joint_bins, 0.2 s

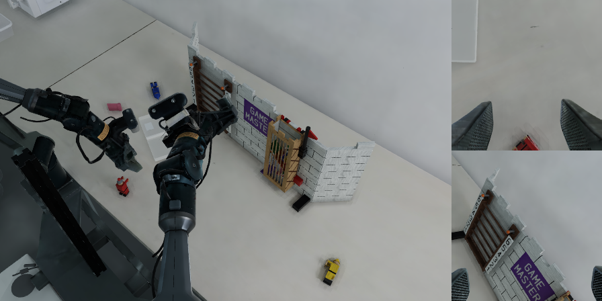R joints 48 65 -60 -30 24 0, 278 -62 377, 78 54 -32, 62 -58 53, 100. L joints -45 66 -28 1 30 -26, 178 137 108, 35 -29 -89, -35 -92 16, 56. Camera -108 -512 1010, 43 43 -79, 70 -71 -1

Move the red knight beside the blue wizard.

128 128 128 128 128 128 255 111 124 132 126 148 152 141
